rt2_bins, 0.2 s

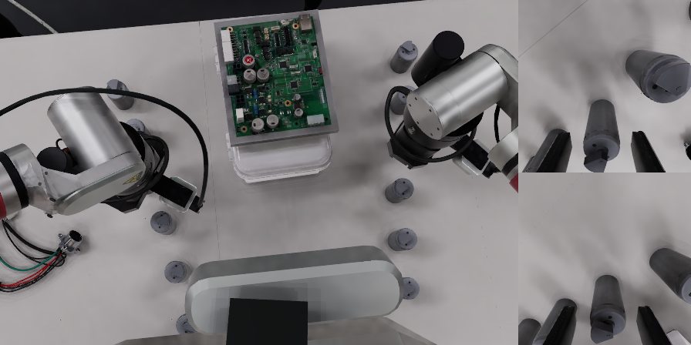R 326 -273 66, 0 0 -100, -76 65 0, 54. L 306 164 63, 0 0 -100, -85 53 0, 54. Camera 134 -9 944, 18 -2 -98, -10 -99 0

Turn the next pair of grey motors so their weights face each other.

0 128 128 126 129 127 129 96 128 128 126 128 128 128 97
